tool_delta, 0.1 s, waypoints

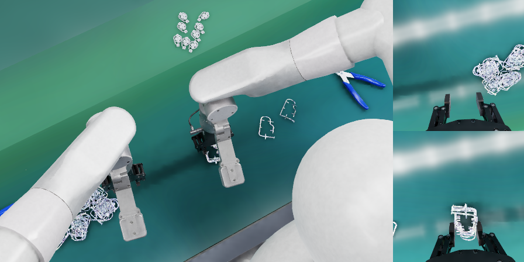R 36 1189 433, 1 100 -4, -94 0 -34, 32. L -148 1120 325, 0 100 0, -95 0 -31, 42. Camera 1221, 0 93 37, 100 0 0

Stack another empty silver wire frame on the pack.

R500501503500500500497 L500500500500500500501
